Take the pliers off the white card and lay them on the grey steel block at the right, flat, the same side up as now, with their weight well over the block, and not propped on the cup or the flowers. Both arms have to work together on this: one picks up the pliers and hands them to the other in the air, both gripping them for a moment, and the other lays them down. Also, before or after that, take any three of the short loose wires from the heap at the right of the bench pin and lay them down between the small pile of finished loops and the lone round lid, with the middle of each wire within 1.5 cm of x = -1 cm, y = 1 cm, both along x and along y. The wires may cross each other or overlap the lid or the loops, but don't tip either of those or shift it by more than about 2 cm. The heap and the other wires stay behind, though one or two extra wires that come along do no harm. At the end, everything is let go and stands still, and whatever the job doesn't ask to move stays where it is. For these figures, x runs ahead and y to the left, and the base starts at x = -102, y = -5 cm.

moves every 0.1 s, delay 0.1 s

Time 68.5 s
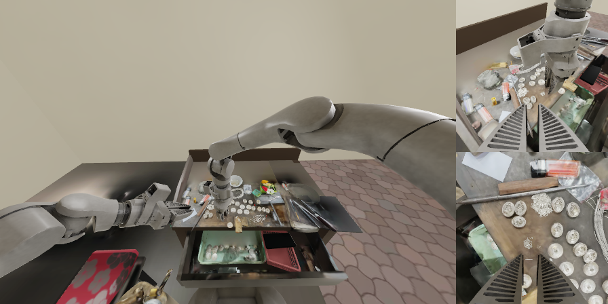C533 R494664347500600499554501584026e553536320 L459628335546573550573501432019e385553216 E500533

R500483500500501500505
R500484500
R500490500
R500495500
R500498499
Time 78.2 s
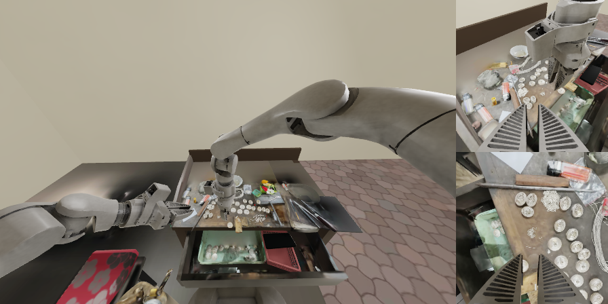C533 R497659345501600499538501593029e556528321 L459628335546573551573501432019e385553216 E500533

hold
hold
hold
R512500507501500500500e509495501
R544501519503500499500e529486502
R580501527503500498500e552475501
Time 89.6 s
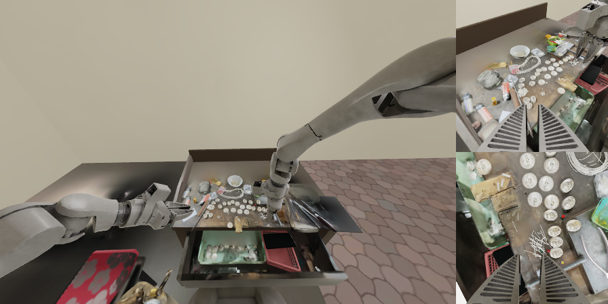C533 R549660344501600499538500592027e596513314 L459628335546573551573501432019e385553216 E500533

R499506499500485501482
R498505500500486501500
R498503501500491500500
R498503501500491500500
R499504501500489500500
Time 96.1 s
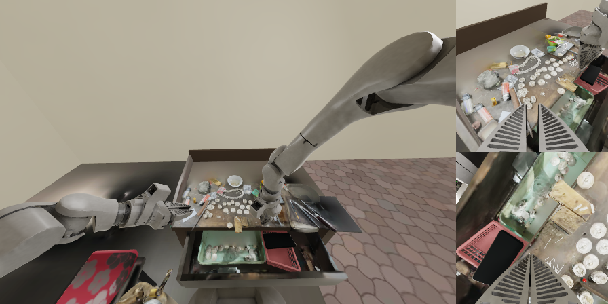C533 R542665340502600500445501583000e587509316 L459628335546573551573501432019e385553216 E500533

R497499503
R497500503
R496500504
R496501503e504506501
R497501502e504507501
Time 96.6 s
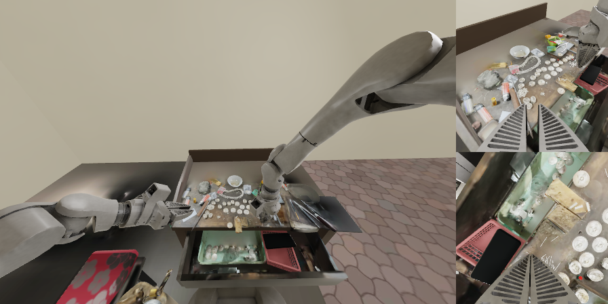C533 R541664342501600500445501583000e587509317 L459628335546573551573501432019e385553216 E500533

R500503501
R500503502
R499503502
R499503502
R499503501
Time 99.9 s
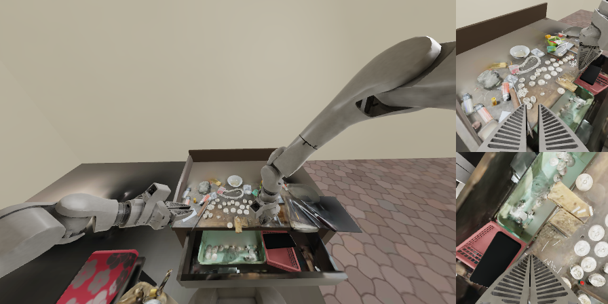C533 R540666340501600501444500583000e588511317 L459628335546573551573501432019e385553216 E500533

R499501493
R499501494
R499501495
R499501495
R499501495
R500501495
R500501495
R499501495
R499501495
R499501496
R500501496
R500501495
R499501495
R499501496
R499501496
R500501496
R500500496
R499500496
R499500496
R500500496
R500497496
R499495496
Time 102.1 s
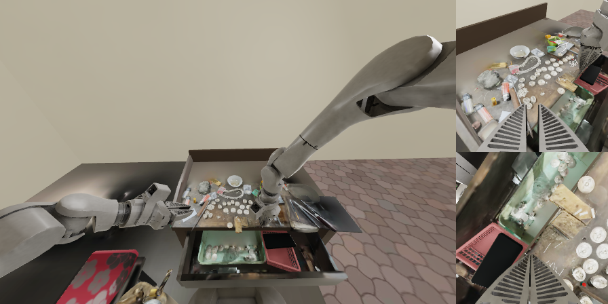C533 R540666339501600501444500583000e588510317 L459628335546573551573501432019e385553216 E500533

R499496500
R500498501
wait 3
R499500501
R499501502
R500502503
R500502503
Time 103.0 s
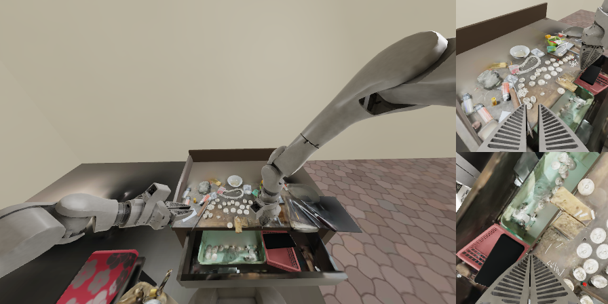C533 R540664338501600500445501583000e588510316 L459628335546573551573501432019e385553216 E500533

R500502502
R500503501
R500504501
R500504500
R499503501
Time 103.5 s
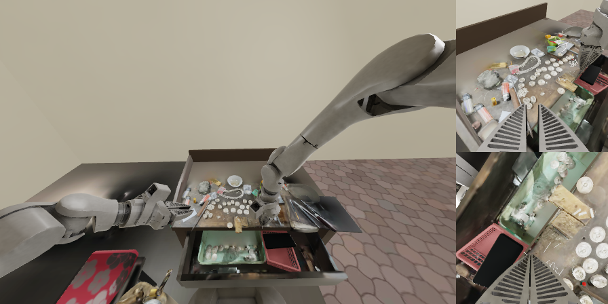C533 R540665339501600500445501584000e588510316 L459628335546573551573501432019e385553216 E500533

R499503501
R500502501
R500502501
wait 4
R500501500
R500501498
hold
R499501498
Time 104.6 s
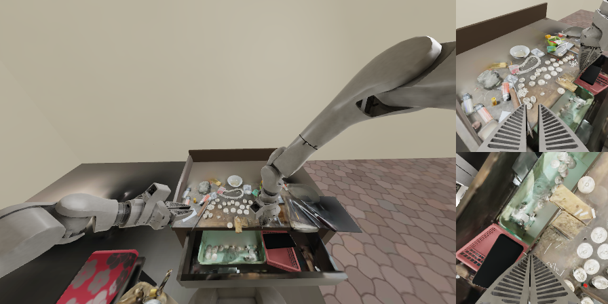C533 R540666339501600500445501583000e588511317 L459628335546573551573501432019e385553216 E500533

R499501497
R500501497
R500501497
R499501497
R499500497
R500500497
R500500497
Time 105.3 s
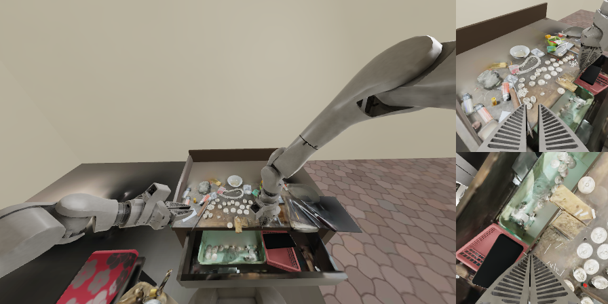C533 R540666339501600500445500583000e588510317 L459628335546573551573501432019e385553216 E500533

hold
R500497498
R500493499
R500494500
R500497500
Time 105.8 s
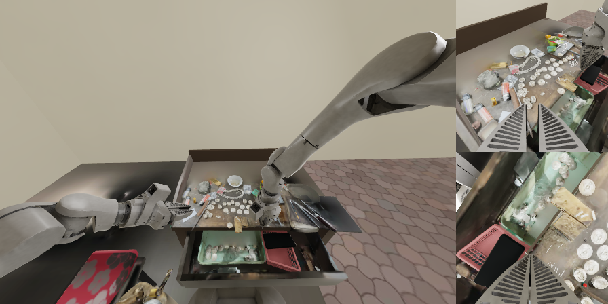C533 R540664338501600500444500583000e588510316 L459628335546573551573501432019e385553216 E500533

hold
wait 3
R503501504500499500500
R507501509500498500500
R510501513
R510500513500498500500
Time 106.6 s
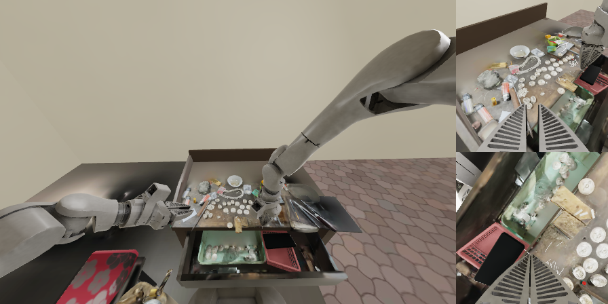C533 R541664340501600500443501582000e589509316 L459628335546573551573501432019e385553216 E500533

R509500512
R507500510500498500500
R507501509
R507501509
R507501508501499499500
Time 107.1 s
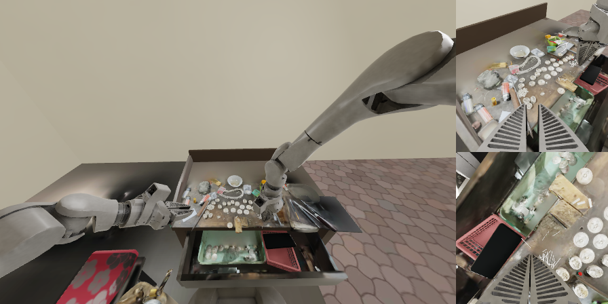C533 R544664344500600499442501581000e591509315 L459628335546573551573501432019e385553216 E500533

R506501507e508506499
R506501506500498499500e509507498
R506502506
R505502506
R504502505
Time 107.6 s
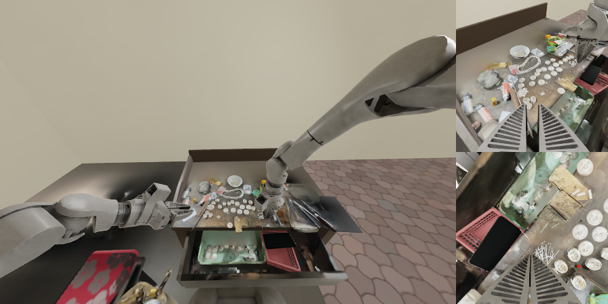C533 R546664346501600499440501580000e593511315 L459628335546573551573501432019e385553216 E500533

R504502504
R505502503500499500500
R505502503
R504501503
R504501504
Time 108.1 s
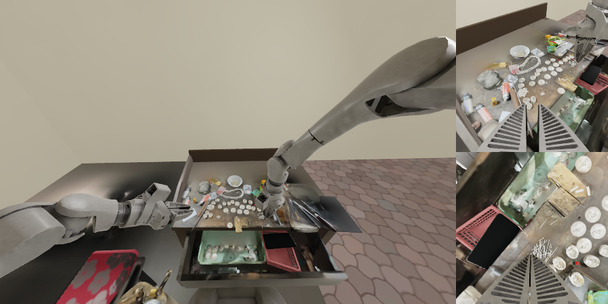C533 R547664348501600499440501580000e594511315 L459628335546573551573501432019e385553216 E500533

R505502504501499499500e507506499
R505502503e507507498
R502503501
R502504500
R501504501
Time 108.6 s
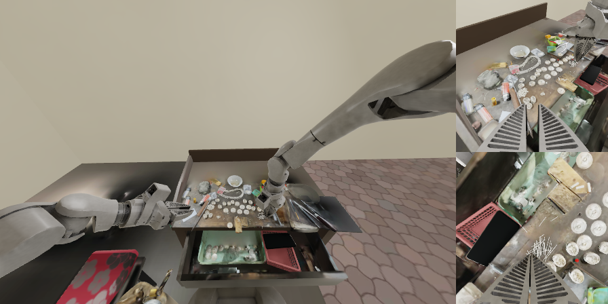C533 R548664349501600500439501579000e596513314 L459628335546573551573501432019e385553216 E500533

R501504502
R501504502
R501504503
R501504503
R501503503
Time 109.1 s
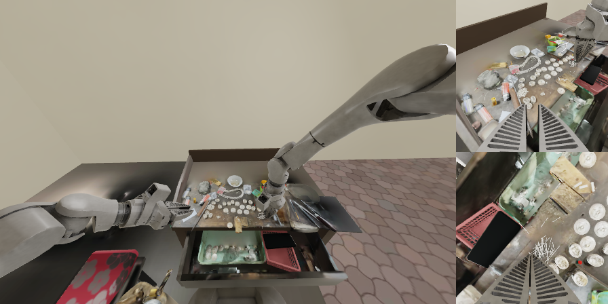C533 R548665348501600499439501580000e596514314 L459628335546573551573501432019e385553216 E500533

R501502503
R501501503
R501501503
R500501502
hold
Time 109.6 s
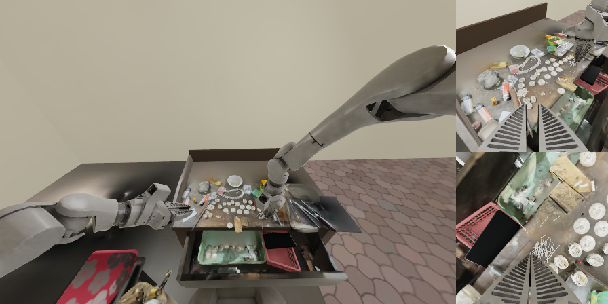C533 R548666349502600500439501579000e595514314 L459628335546573551573501432019e385553216 E500533

hold
R499501499
R499501497
R498501495
R497501494
R495501494499501501500
R493501493
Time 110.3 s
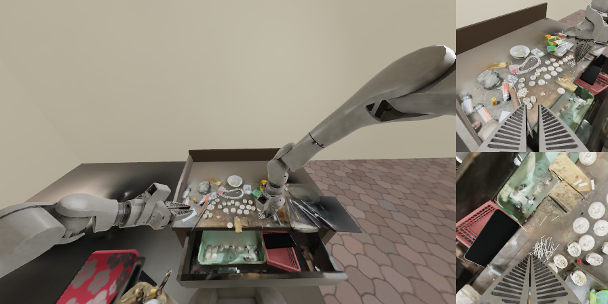C533 R548665349502600501439500579000e595514315 L459628335546573551573501432019e385553216 E500533

R491501493499503501500
R492501494499504500500
R492501495499504500500
R492501495499503500500
R492501494499503500500
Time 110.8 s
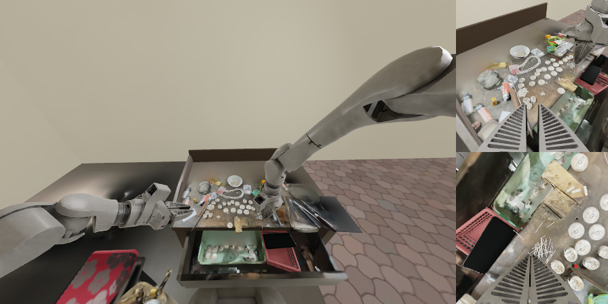C533 R545665348502600501443500582000e594515315 L459628335546573551573501432019e385553216 E500533

R492501494499503500500
R495501495
R498501496
R499500496
R499500496
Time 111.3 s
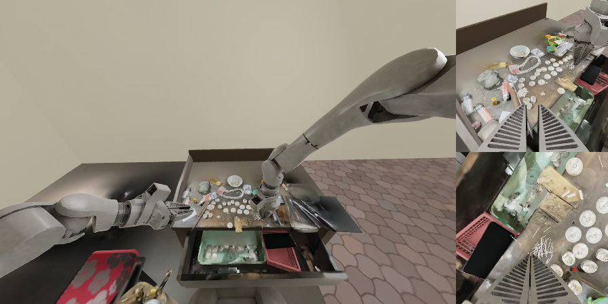C533 R543665347502600501445500584000e593515316 L459628335546573551573501432019e385553216 E500533

R499498497
R500495498
R499491496499496500532
R499487493499492500532
R499487492500490500524
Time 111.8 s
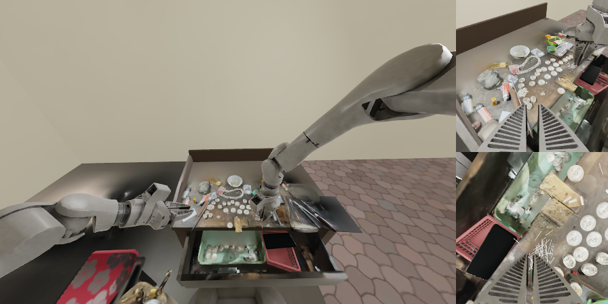C533 R542663345501600500441501581028e593513315 L459628335546573551573501432019e385553216 E500533

R500490494500492500505
R501494498500496500500
R501498500
hold
hold
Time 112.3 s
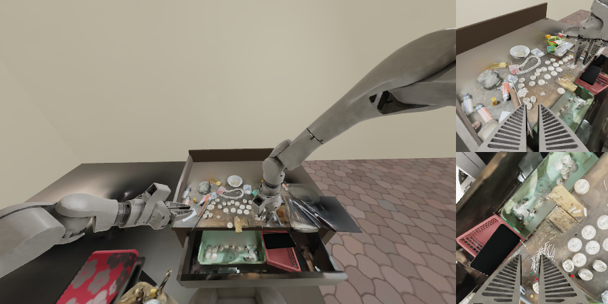C533 R541660343501600500436501577032e593510315 L459628335546573551573501432019e385553216 E500533

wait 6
R499500500500498500500e501500500
R495500497500493501500e503501500
R489500493500486503500e505503499
R486500489499480503500e507505498
R486500485499476503500e508506498
R489501482499473502500e508507498
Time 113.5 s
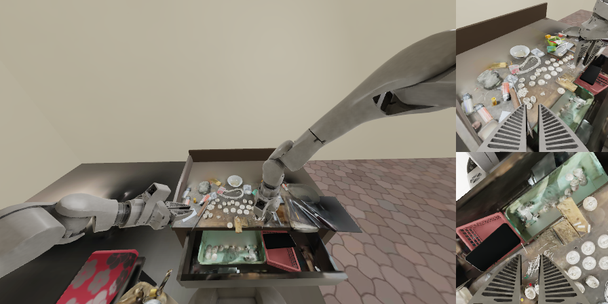C533 R537660340499600500417499556032e595511314 L459628335546573551573501432019e385553216 E500533

R494501481499471501500e509507498
R499501482499471500500e509508497
R503501485500474499500e509507497
R506501489501478499500e508506498
R506501492501483498500e506505498
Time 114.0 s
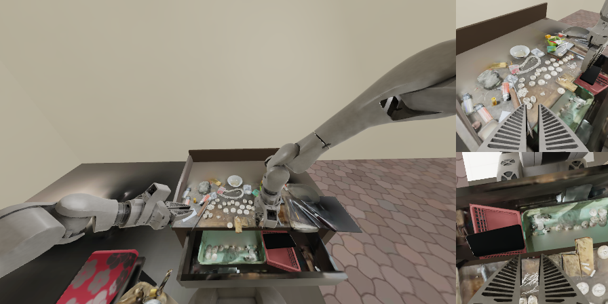C533 R538660332500600501401500511032e599514313 L459628335546573551573501432019e385553216 E500533

R504501495500490499500e503504499
R500501497499496500500e501503500
hold
hold
hold
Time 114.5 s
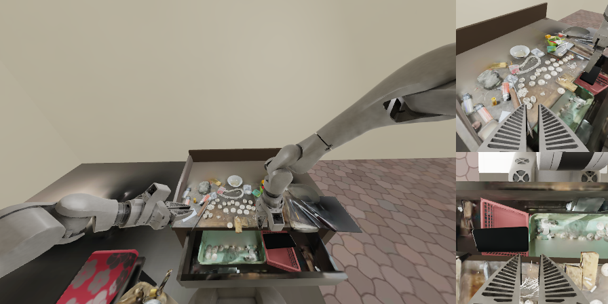C533 R539660331501600500400501502032e600514312 L459628335546573551573501432019e385553216 E500533

hold
hold
hold
hold
R499506501500500500477
R499511502500500500477
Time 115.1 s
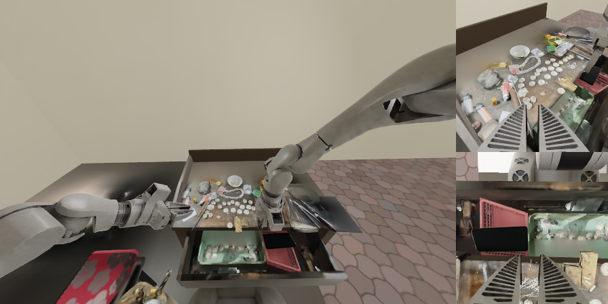C533 R539661331501600500400501503025e600515312 L459628335546573551573501432019e385553216 E500533

R498514502500500500490
R497510502501500500505
R498507501
R498506500
R499506500
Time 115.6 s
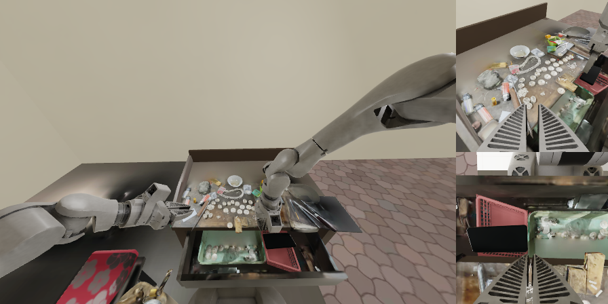C533 R539665331501600501400501502007e599518314 L459628335546573551573501432019e385553216 E500533

R499505500
R499504502
R500504504
R500502503
hold
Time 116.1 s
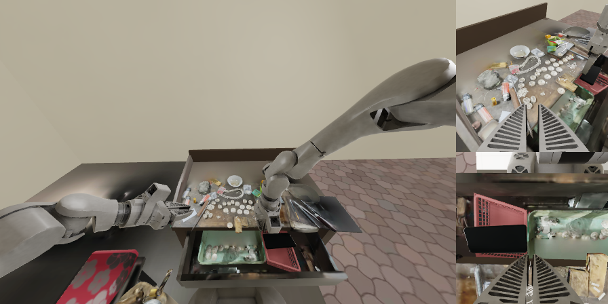C533 R539667332501600501400501503007e598519314 L459628335546573551573501432019e385553216 E500533

hold
hold
hold
R499501501500500500493
R499501501500500500493
hold
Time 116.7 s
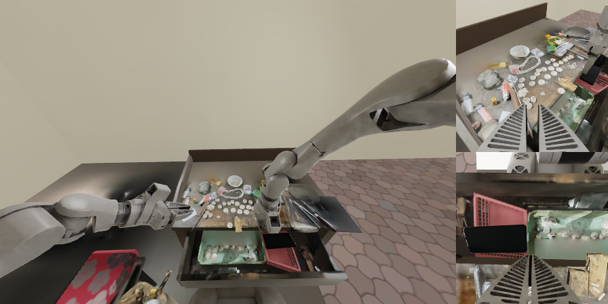C533 R538667332501600501400501502000e598519314 L459628335546573551573501432019e385553216 E500533

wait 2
R500498500
R500495500
R500490501
R500486501
R500484500
R500484499
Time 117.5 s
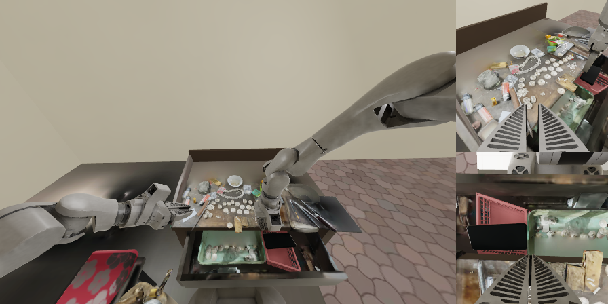C533 R538662333501600502400501502000e599517313 L459628335546573551573501432019e385553216 E500533

R500487499
R500493500
R500497499
hold
hold
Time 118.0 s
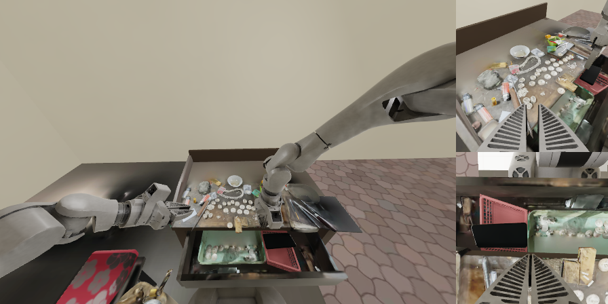C533 R538659333501600502400501502000e597515314 L459628335546573551573501432019e385553216 E500533

R497500503e496502503
R487502514500500498500e484506510
R471504526502500496500e466513518
R452507527502500496500e452519521
R434507521e443525520
R420506510499499501500e440528515
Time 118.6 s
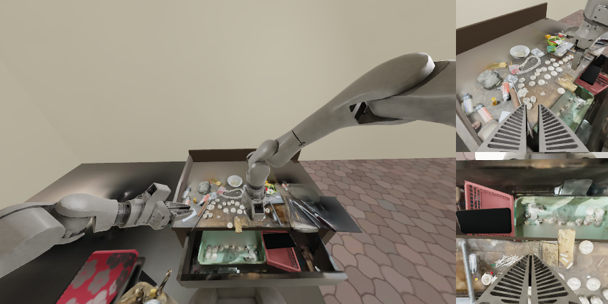C533 R523659343505600504400504503000e586519318 L459628335546573551573501432019e385553216 E500533

R418505497497499502500e443528509
R429504488497499502500e452525504
R453503487497499502500e469517501
R481503491e488508500
R496502496
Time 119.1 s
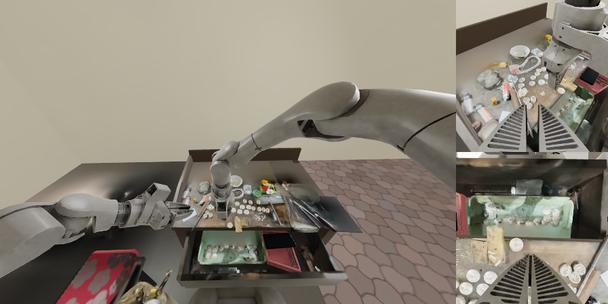C533 R492660342501600502400501502000e564529322 L459628335546573551573501432019e385553216 E500533

R499501497
R499500498
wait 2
R500506499
R500510499
R500511499
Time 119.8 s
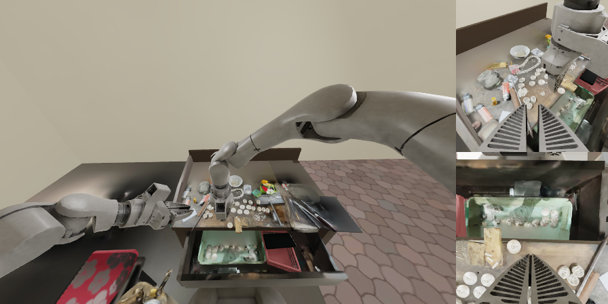C533 R491661341501600500400501502000e563531322 L459628335546573551573501432019e385553216 E500533

R501510501
R501508501
R501505501501500500514
R502503501501500500509
R502502502500500500506
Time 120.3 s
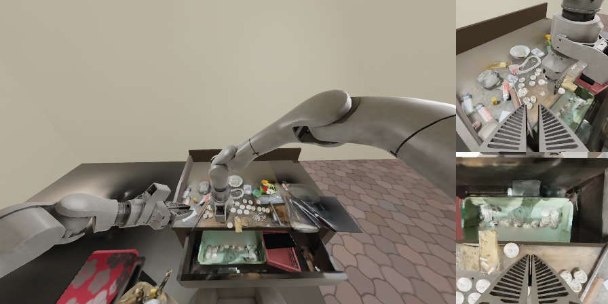C533 R490664340501600501400501502009e562533321 L459628335546573551573501432019e385553216 E500533

R502501503
R502501502
R502501501
R501501502
R501501502
R500497501
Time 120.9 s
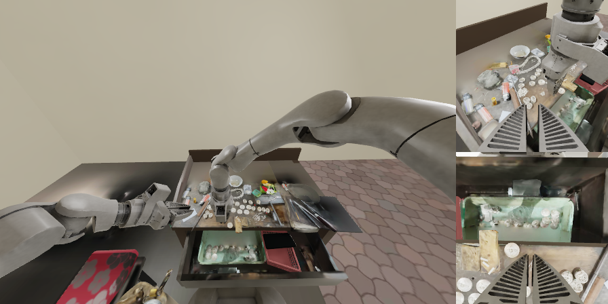C533 R491664341501600500400501503007e563533321 L459628335546573551573501432019e385553216 E500533

R500493500
R500487500500500500525
R499484500500500500525
R499483500500500500515
R499485500
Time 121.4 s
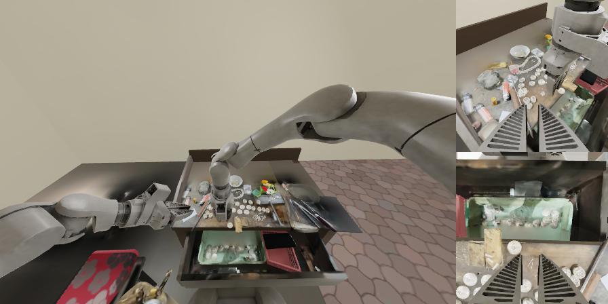C533 R491660341501600501400501502031e563530322 L459628335546573551573501432019e385553216 E500533

R499491501
R499496500
R499498499
R499498499
R499499500
R498499500
R499499499
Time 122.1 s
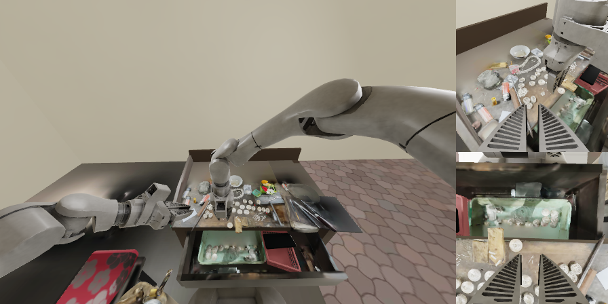C533 R491658341501600501400501502031e564528322 L459628335546573551573501432019e385553216 E500533

hold
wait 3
R498500501500503501500e501500500
R496499502499509503500e505499500
R494498507498518506500e511498500
R495498513497526508500e517497500
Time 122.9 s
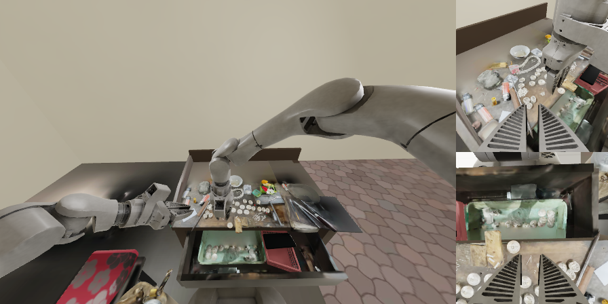C533 R489657341497600499401497515031e567527322 L459628335546573551573501432019e385553216 E500533

R501498521498533509500e521496500
R511499528498539507500e525496499
R525500533498543505500e527496498
R541503534499544502500e528496496
R556505529499544498500e529496495
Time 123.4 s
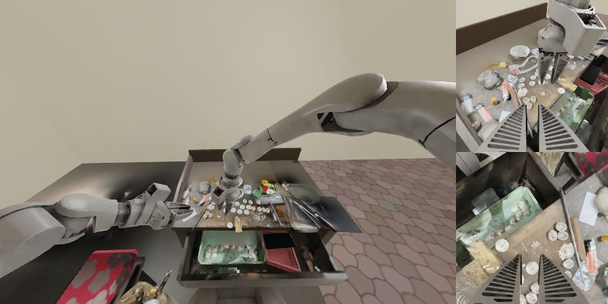C533 R493656352484599500428489569031e576526321 L459628335546573551573501432019e385553216 E500533

R567507519498542495500e527497494
R573509508497538493500e526497494
R572508498496532491500e523497494
R564506490496526491500e518498494
R550505488496519493500e514499495
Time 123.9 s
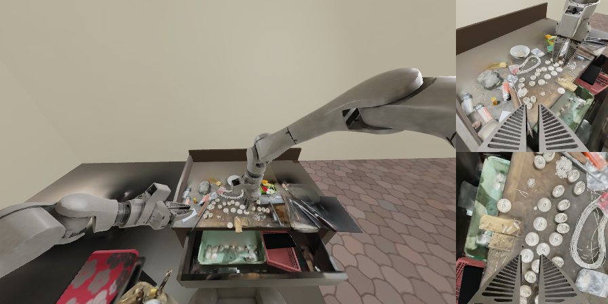C533 R528659357496600501489499599031e588524318 L459628335546573551573501432019e385553216 E500533

R532503491498511495500e509499497
R515501497500504497500e504500499
R506501500
R502501501
R501501501
